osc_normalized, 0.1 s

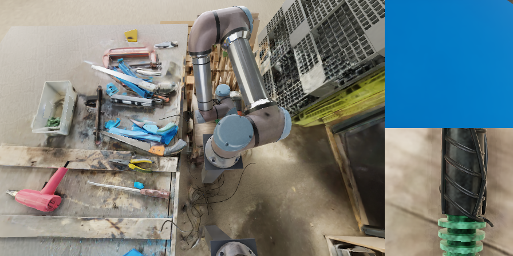R -51 -551 -286, 0 0 -100, 91 42 0, 21. L 366 592 467, 84 3 -54, -3 100 1, 87. Camera 143 4 760, -2 -42 -91, -100 4 1

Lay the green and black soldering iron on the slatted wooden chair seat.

[0.000, 0.000, 0.000, 0.000, 0.000, 0.000, 0.88, 0.000, 0.000, 0.000, 0.000, 0.000, 0.000, -1.00]
